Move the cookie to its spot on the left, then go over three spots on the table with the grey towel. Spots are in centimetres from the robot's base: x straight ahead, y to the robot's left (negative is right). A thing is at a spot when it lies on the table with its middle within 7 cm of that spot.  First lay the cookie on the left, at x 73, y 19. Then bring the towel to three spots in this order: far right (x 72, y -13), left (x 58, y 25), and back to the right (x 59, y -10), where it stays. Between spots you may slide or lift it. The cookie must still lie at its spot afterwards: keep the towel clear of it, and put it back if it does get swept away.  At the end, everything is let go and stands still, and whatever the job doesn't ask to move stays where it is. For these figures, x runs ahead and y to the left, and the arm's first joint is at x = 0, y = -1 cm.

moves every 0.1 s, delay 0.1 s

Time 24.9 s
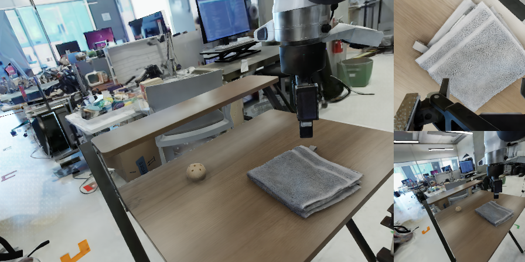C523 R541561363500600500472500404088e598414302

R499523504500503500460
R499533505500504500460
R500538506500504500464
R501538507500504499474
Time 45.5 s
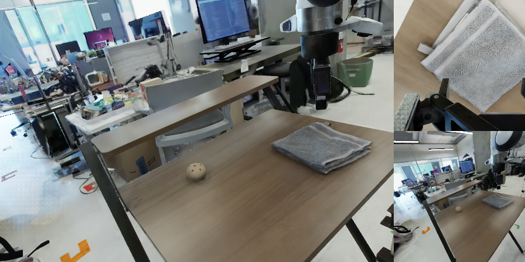C523 R563562394501600501465501406088e605422314

R500496492
R501495495
R502496498
R502498500
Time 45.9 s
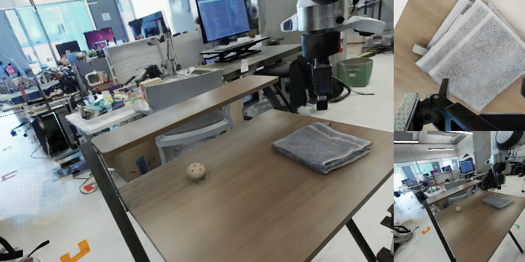C523 R562561392501600500465500406088e606421313

hold
hold
R499502501
R499502501
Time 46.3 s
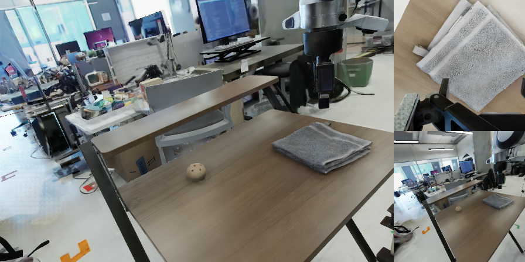C523 R563561391500600500465500406088e607420313

R499502501
R499502501
R499502501
R499502501
R499502501
R499502501
R499502501
R499502501
R499502501
R499501501
R499501502
R499500502
R499500502
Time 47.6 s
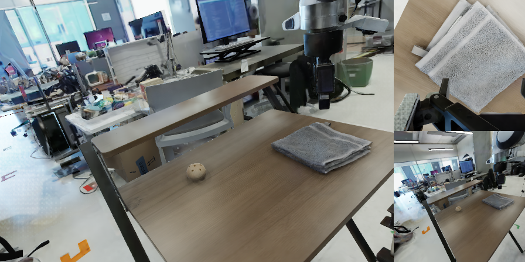C523 R563561391500600499465499406088e607420313

R499500502
R499500502
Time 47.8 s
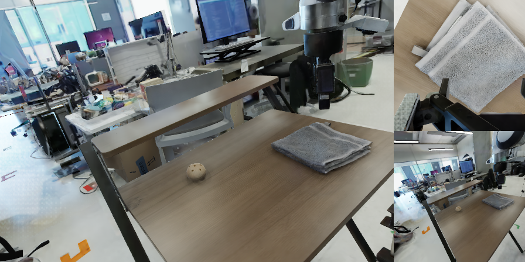C523 R563561391500600499465499406088e607420313

done
